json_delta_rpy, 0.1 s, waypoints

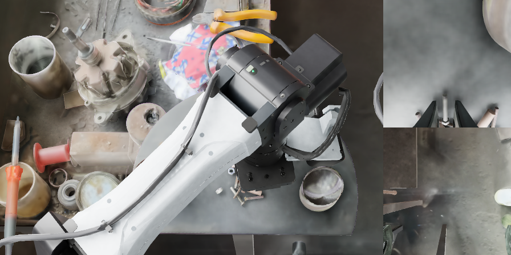R 277 -276 306, 47 0 -88, -2 -100 -1, 98. L 254 -11 217, 7 3 -100, -98 -17 -7, 16. Camera 3 -8 905, 41 12 -91, 3 -99 -11

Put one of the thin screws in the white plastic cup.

{"right": {"position": {"x": 0.1, "y": 0.0, "z": 0.1}}, "left": {"grip": 0.08}}
